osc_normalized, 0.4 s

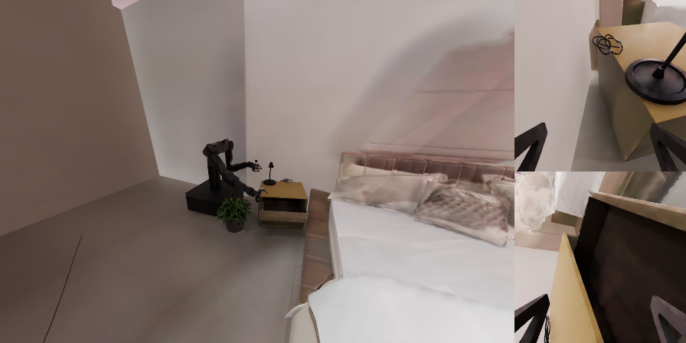R 700 -330 381, 89 23 -40, -29 -41 -86, 98. L 448 229 458, 93 0 -37, 0 -100 -1, 99. Camera 1076 -1603 1139, -32 88 -34, 94 34 0

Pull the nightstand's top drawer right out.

[-0.125, 0.389, -0.038, -0.095, -0.018, 0.574, -0.97, 0.000, 0.000, 0.000, 0.000, 0.000, 0.000, -0.98]
